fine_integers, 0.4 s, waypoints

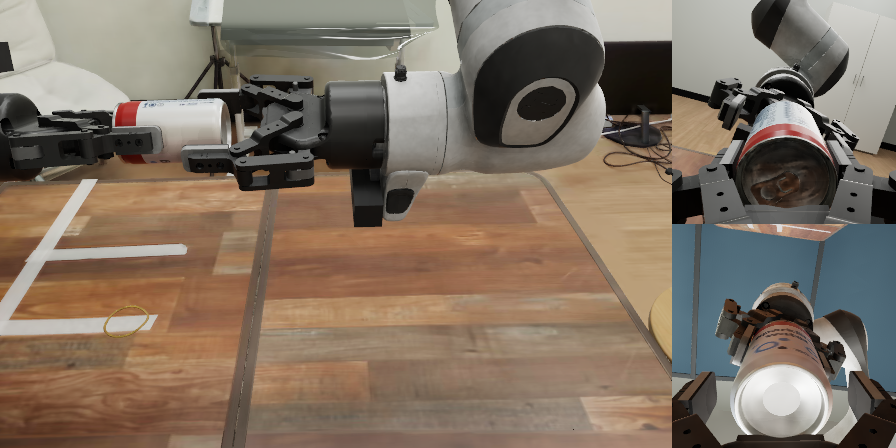R 413 131 263, -2 100 1, -99 -1 -14, 81. L 413 173 259, 1 -100 1, -97 0 25, 50. Camera -35 18 465, 83 0 -56, -1 -100 -2
41259,13130,26299,-12714,10884,11258,8084,41307,17298,25935,13169,-10137,10289,5020

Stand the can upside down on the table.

41479,13329,25843,-12808,11114,11241,2122,41443,17382,25729,13214,-10148,10288,1018
